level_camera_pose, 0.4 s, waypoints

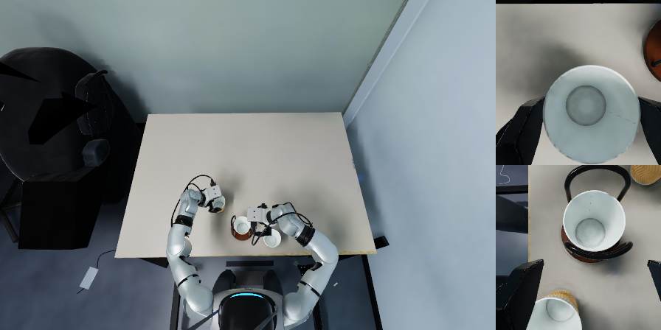R 23 907 208, -56 83 1, 2 1 100, 80. L -138 968 315, 53 83 17, 33 -1 -95, 71. Camera 1053, -1 89 46, 100 1 0
R506727302444583501502501600080 L466742329553583517533499405071

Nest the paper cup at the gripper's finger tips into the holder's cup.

R528732291443582499501502600082 L472711303556583501504498400069
